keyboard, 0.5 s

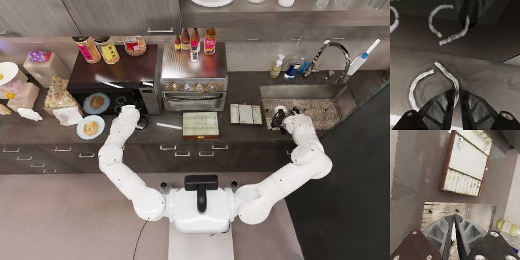R 476 1119 653, -13 81 58, -18 -59 79, 0. L -393 1230 721, -7 91 40, 99 0 16, 4. Camera 1253, -1 88 47, 100 1 0

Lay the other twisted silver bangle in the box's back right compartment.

L> r1 x4
